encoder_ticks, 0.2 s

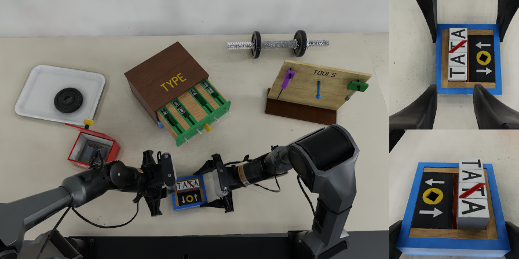R joints 26 116 -28 -78 -56 6, 161 -34 20, -14 81 -57, 99 17 0, 88. L joints -43 84 -31 -50 23 82, 164 58 82, 9 -49 -86, -99 -16 -1, 36. Camera -1 -4 865, 38 -2 -92, -3 -100 1
2338,3373,1733,1160,1408,2113,88,1563,2998,1701,1482,2312,2980,36

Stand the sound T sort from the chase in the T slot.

2339,3384,1732,1166,1435,2100,76,1556,3012,1702,1455,2302,3008,37
